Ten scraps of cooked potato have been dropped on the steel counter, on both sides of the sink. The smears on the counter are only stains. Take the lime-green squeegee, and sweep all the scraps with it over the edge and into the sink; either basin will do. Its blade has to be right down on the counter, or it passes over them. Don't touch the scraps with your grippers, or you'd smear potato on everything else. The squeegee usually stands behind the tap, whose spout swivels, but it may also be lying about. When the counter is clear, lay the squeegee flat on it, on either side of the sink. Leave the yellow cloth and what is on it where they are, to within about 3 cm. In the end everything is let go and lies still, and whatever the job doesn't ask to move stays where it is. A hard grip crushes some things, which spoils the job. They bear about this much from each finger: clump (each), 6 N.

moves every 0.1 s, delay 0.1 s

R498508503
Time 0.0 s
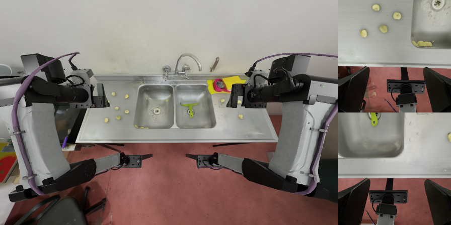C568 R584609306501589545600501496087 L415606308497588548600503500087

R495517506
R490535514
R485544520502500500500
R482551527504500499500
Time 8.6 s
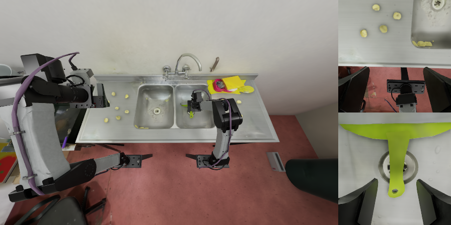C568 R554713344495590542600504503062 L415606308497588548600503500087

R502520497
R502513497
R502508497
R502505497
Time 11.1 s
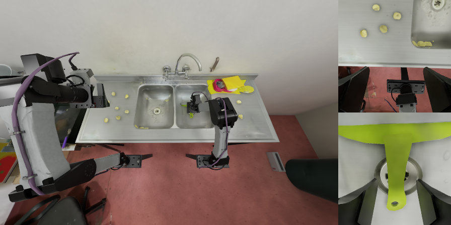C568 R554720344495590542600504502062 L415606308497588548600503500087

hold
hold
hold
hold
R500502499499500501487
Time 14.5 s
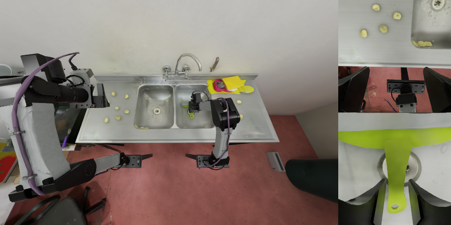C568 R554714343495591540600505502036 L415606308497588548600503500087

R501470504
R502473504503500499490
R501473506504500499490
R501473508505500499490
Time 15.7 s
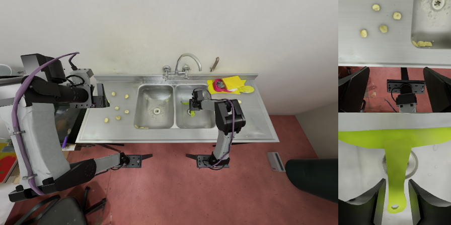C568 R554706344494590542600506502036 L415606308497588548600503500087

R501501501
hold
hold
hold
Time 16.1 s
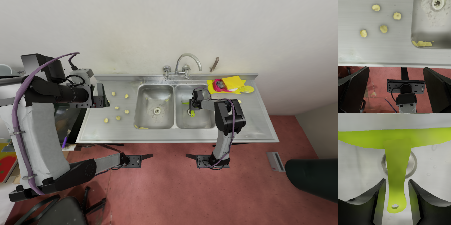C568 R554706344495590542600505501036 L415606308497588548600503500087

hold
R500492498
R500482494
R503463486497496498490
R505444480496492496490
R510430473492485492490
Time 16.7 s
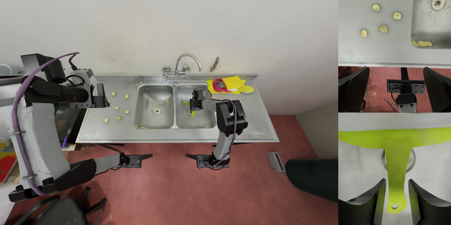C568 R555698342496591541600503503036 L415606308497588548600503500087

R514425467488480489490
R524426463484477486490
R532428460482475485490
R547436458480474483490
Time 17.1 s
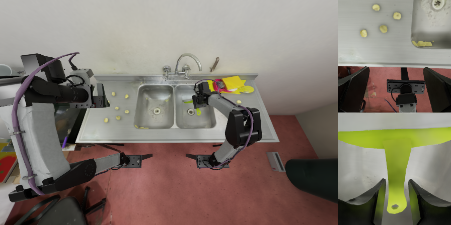C568 R558674336498594534597494523036 L415606308497588548600503500087

R560441459478473483490
R572451464478474483490
R577457468479473484490
R580464472479473485490
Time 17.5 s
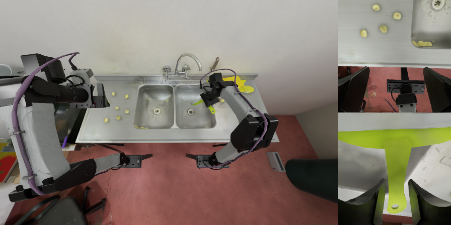C568 R579658329507598520588484545036 L415606308497588548600503500087

R581469476480473486490
R581476481480473486490
R582486484479473487490
R582496487477474488490
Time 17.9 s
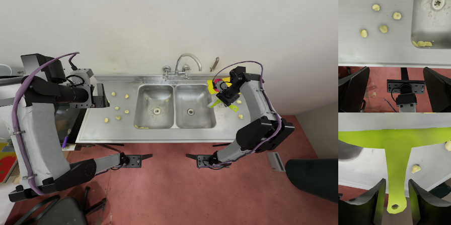C568 R602647326517598514576478561036 L415606308497588548600503500087

R583501490477474488490
R583504494478474489490
R583506497479475489490
R583511500480475489490
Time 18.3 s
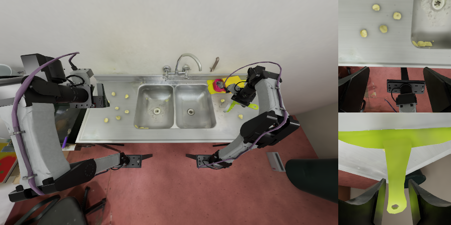C568 R633645324530596502557480580036 L415606308497588548600503500087

R583515501481476490490
R578517504483478491490
R574517508486480491490
R560522510489483492490
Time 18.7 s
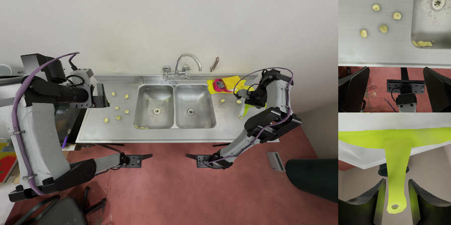C568 R657649322538592494540490591036 L415606308497588548600503500087

R548527509491485493490
R532536508494489495490
R522542508496493496490
R513543505496496498490
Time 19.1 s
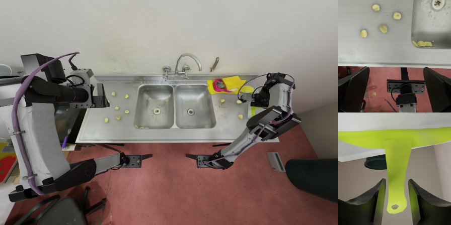C568 R667655324543590493529493595036 L415606308497588548600503500087

R510537505497498498490
R509527504
R508520502
R506517501
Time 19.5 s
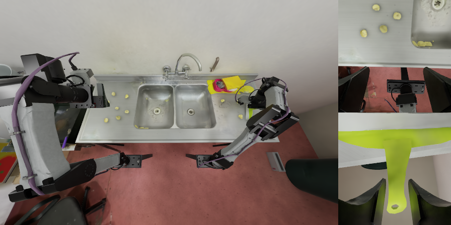C568 R668660325544590494527493596036 L415606308497588548600503500087

R505517499
R504518498497500500490
R503516498497500501490
R502511498
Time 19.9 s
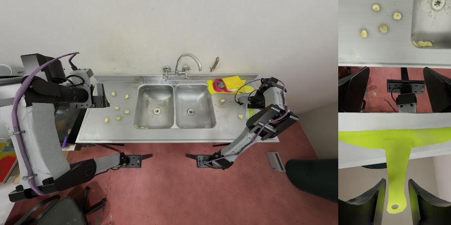C568 R669664325545589493527495596036 L415606308497588548600503500087

R502504499
R502504499
R502504499
R501503499
R501503499
R501503499
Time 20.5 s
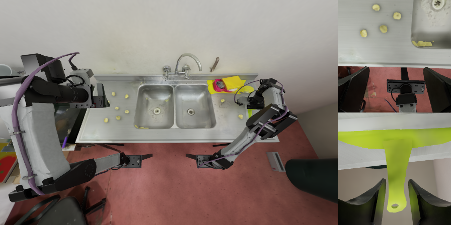C568 R670664325545589492527495596036 L415606308497588548600503500087

R500502499
hold
hold
hold
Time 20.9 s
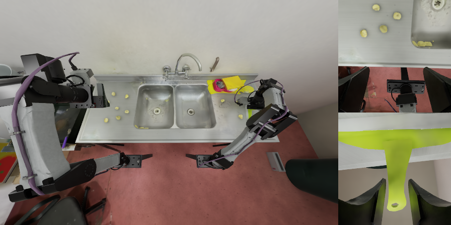C568 R670665325545589492527495596036 L415606308497588548600503500087

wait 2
R490503502499499500490
R480506504
R466507505498498500490
R453507506499497501490
R439505507500496503490
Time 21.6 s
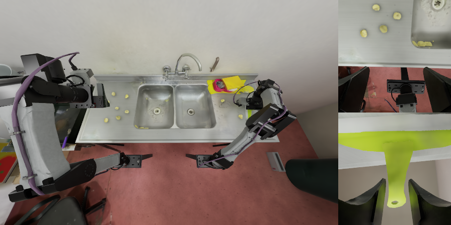C568 R668667324549587490528495596036 L415606308497588548600503500087

R434500508500494504490
R436495508501493504490
R440491506502494503490
R443488505503495502490
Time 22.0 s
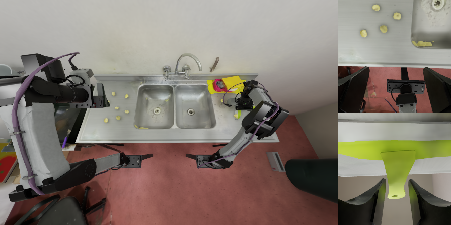C568 R650672327546588490523499597036 L415606308497588548600503500087

R444486505503495501490
R445484505504496501490
R446483504505496500490
R447482503505497500490
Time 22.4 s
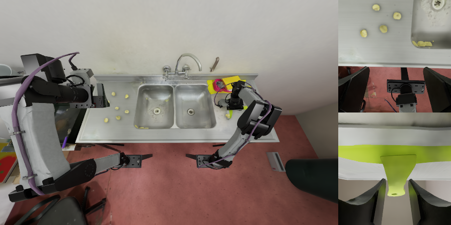C568 R635674329546589492517501599036 L415606308497588548600503500087

R447481503505497500490
R447480503505497500490
R448480501505498500490
R448480499504498500490
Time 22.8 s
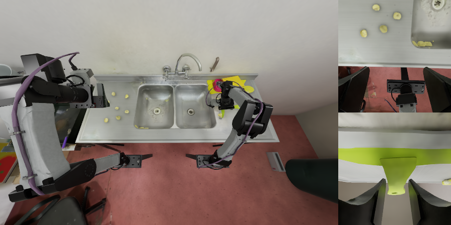C568 R619675332546589495511500599036 L415606308497588548600503500087

R448479497504499500490
R450477495504500500490
R452475493503501500490
R461463490503502500490
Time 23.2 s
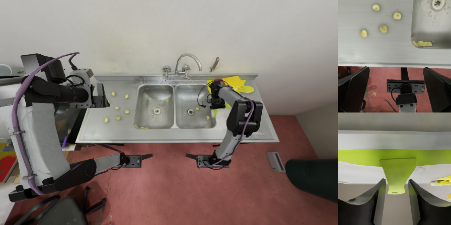C568 R604675334546589498507499600036 L415606308497588548600503500087

R468451489503502500490
R468438489504505503490
R465428488506507505490
R454432481508512512490 L505501500503503500500
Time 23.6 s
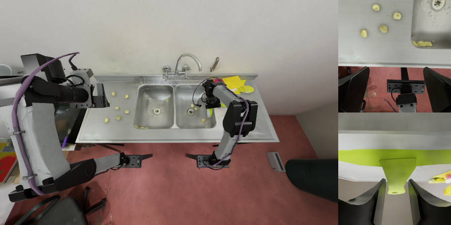C568 R595667335545589497510498600036 L415606308497588548600503500087

R446442471508516517490 L510502501505506499500
R434458461509523526490 L521504502512514498500
R425468457511528533490 L532501503519521497500
R417473456512533538490 L544500506527530496500
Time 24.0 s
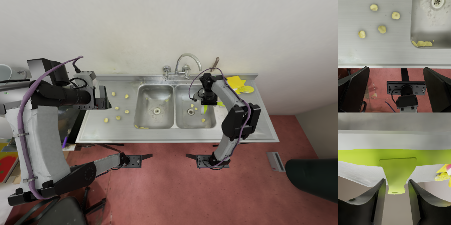C568 R579658331527596500527492596036 L418611306501586551600502493087

R413475456512536542490 L551498511532535495500
R410477459508539543490 L554498515535539495500
R407477466506540544490 L555496518537541495500
R406473473502541545490 L555494517539542496500
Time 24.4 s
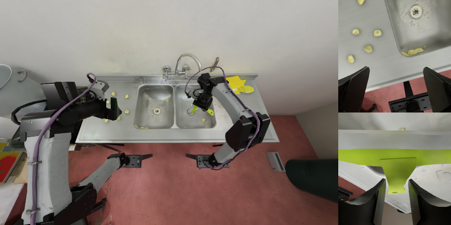C568 R556656319494600504560501580036 L432616305525570567593503462087

R406469475498541545490 L556491515541542496500
R409463478494541546490 L557489512543542496500
R411459479490540546490 L557486509544542496500
R415454481486537546490 L556485506545541497500
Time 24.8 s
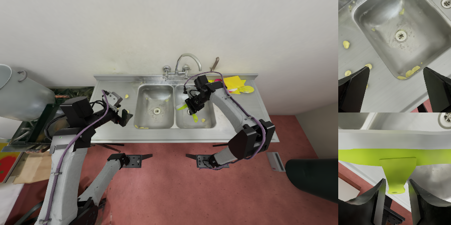C568 R535654313465594506580526553036 L445621306550550571576513437087

R418450482483535546490 L556483503547541498500
R424445484479532546490 L556483498548540498500
R428442485476530546490 L555482493549539498500
R435438488473526546490 L553481489550538497500
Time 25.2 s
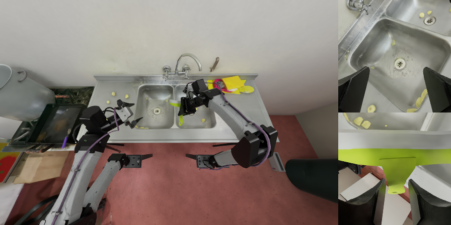C568 R515649309438578507578561512036 L460626306576525560551535422087

R440437489471523546490 L551479485550536497500
R448436491472518545490 L545479483548532497500
R455435492473514544490 L540480482545529497500
R464435493478508541490 L532480482540523497500
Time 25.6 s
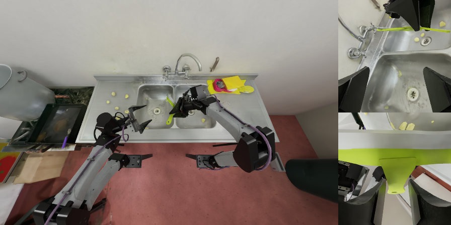C568 R500644308416553508547580463036 L476628302594503535525565428087

R471436492483504538490 L526480482536520497500
R479440491491500531490 L519481483530515497500
R484446490496497525490 L513485486523511498500
R489453489501495519490 L508488488516508498500
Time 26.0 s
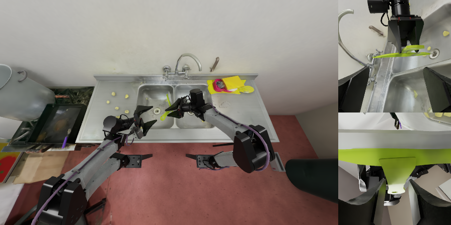C568 R494637309406532509522579443036 L482626299598494520517581443087

R492461487504494514490 L505491491511505499500
R494469485505494510490 L504496492506504499500
R495474484505494508490 L503499493504503500500
R495476483505493507490 L503501493502503500500
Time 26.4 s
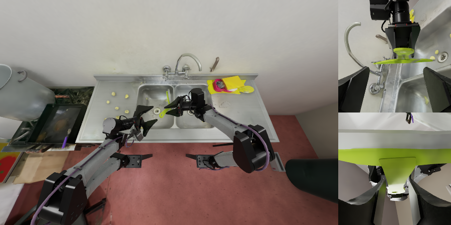C568 R493633310404527510516580442036 L483623298598491517517585450087

R495477483505493507490 L503502495
R496478485506494506490 L502501497
R499481490506497504490
R501484495505498503490
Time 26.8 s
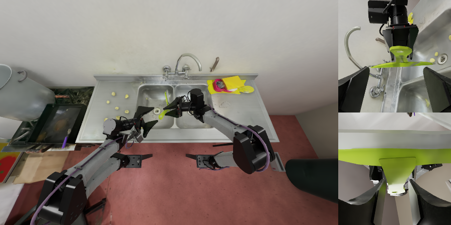C568 R491629307403522505515582444036 L483623297598490515516586451087

R501491498503499502490
hold
R500502502
R500503502
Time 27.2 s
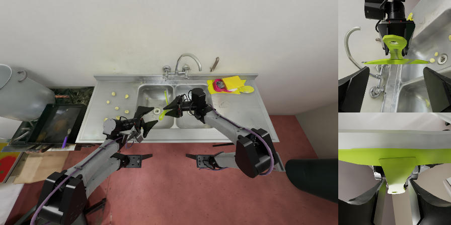C568 R491626306402520505514584447036 L483623297598490515516586451087

R500503502
R500503502
R500503502
R500503502
R500503502
R500503502
R500503502
R500502502 L505499499500502499500
R500502502 L511497498500505498500
R500502502 L519493496501508496500
R500502502 L523486495502510493500
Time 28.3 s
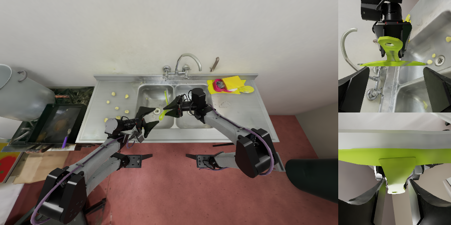C568 R491626306402520505514584447036 L486626296599491510513584447087

R500502501 L524479496504509492500
R499502501 L523472497506508492500
R499502501 L518469499507505493500
R500502501 L513472501506502493500
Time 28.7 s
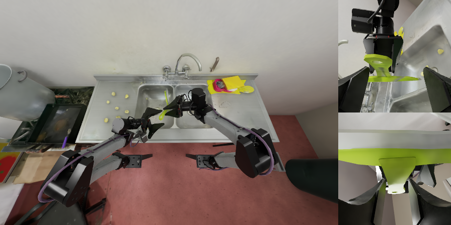C568 R491626306402520505514584447036 L494625292599487499510584446087

R500502501 L507480504503500495500
L503484507502498496500
L501484509502497496500
L500484509502497496500
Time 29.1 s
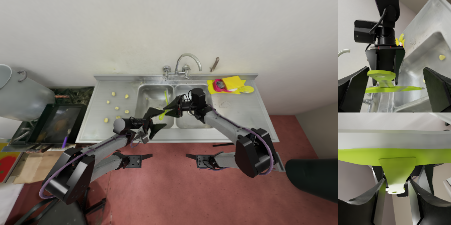C568 R491627306402520505514583447036 L496623291599486496510584447087

L500484509502497496500
L500485509502497496500
L500487508502497497500
L499493505500497498500
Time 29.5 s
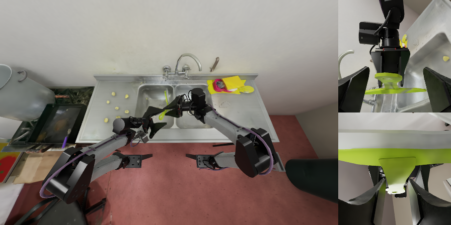C568 R491627306402520505514583447036 L496620293599483497513585449087

L499497503
L499499502
hold
hold
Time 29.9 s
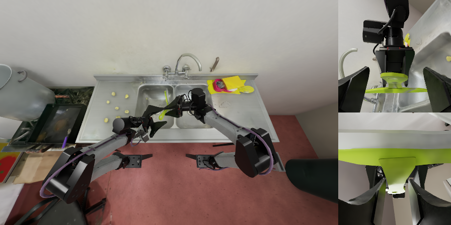C568 R491627306402520505514583447036 L496620294598483499514584448087

hold
L500498500501500500483
L499497501501500500483
L499497501501500500473
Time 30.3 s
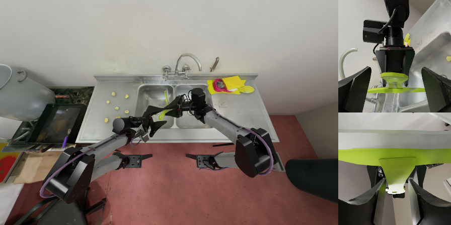C568 R491627306402520505514583447036 L496620294598482499514584448071

L499498500501500500484
L500499499500501501490
hold
hold
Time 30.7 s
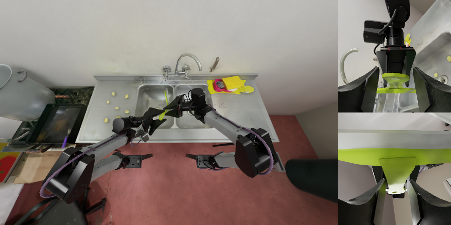C568 R491627306402520505514583447036 L496619294598482499515585449055

hold
L500502499500501501460
L500502499500501501460
L500501499500501501461
